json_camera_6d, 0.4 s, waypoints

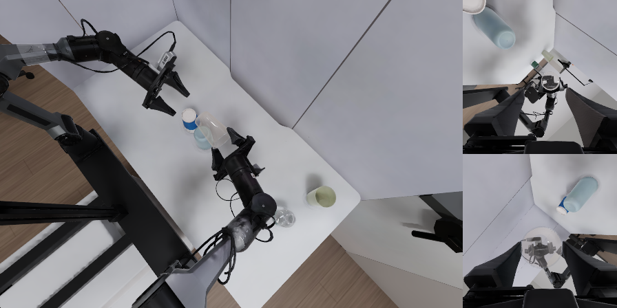R -23 -36 598, -40 -74 54, -57 66 48, 74. L -157 -151 611, 75 59 28, 63 -55 -55, 75. Camera 832, 0 -27 -96
{"right": {"position": [-0.023, -0.036, 0.598], "rotation": [0.717, 0.118, 0.687, -0.571, 0.665, 0.482], "gripper": 0.074}, "left": {"position": [-0.157, -0.151, 0.611], "rotation": [0.174, -0.589, 0.789, 0.632, -0.548, -0.548], "gripper": 0.075}}

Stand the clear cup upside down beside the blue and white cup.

{"right": {"position": [-0.023, -0.036, 0.598], "rotation": [0.717, 0.120, 0.687, -0.572, 0.665, 0.481], "gripper": 0.073}, "left": {"position": [-0.082, -0.102, 0.611], "rotation": [0.154, -0.503, 0.850, 0.568, -0.659, -0.493], "gripper": 0.074}}
